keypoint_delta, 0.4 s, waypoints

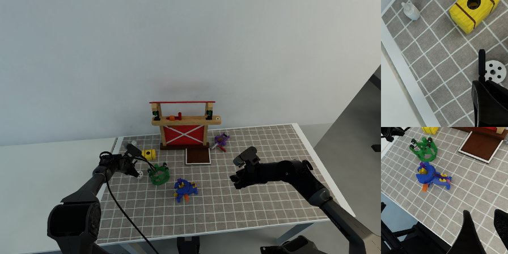R 167 663 347, -48 80 37, 76 17 63, 26. L -289 813 470, -1 91 41, 82 25 -52, 7. Camera 889, 0 75 67, 100 0 0

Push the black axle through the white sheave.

R450514504481489473464493477 L563475494496467560523457559
